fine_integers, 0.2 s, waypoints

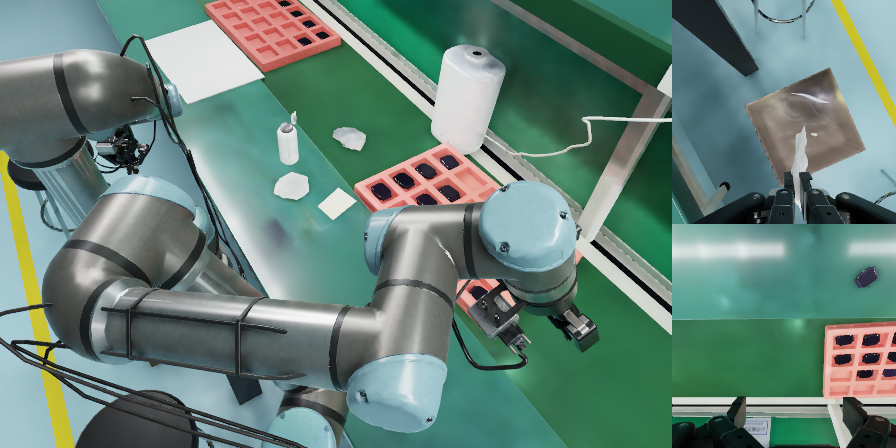R 370 -326 417, 48 -2 -88, 2 100 -2, 87. L -44 638 70, 0 0 -100, -88 47 0, 9. Camera -53 -460 1011, 32 54 -78, 86 -51 0
36960,-32592,41695,243,26418,-287,8702,-4354,63796,7019,-16171,26905,45,853

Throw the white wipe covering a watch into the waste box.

36961,-32593,41696,243,26418,-287,8708,-8673,65201,-1619,-16731,26561,46,0
